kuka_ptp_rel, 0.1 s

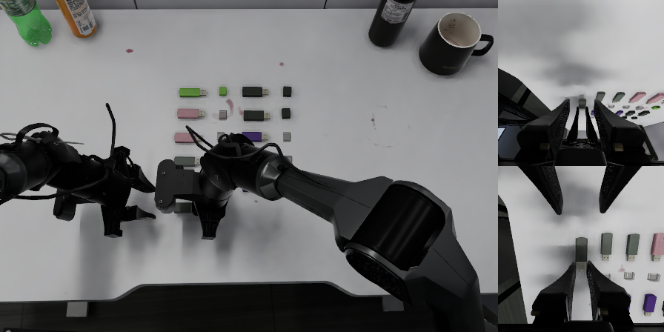R joints 53 125 -82 12 43 -45, 250 64 29, 0 24 -97, 100 -2 -1, 18. L joints -9 99 -41 -50 41 -58, 249 156 53, 0 -51 -86, 100 0 0, 41. Camera 0 -1 852, 37 -2 -93, 0 -100 2

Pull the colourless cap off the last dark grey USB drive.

R: PTP_REL {A1 0.04, A2 0.30, A3 0.18, A4 0.01, A5 -0.60, A6 0.01}
R: GRIP(3.0)
L: PTP_REL {A1 -1.01, A2 1.00, A3 -0.02, A4 -1.54, A5 -1.00, A6 0.84}
L: GRIP(42.0)
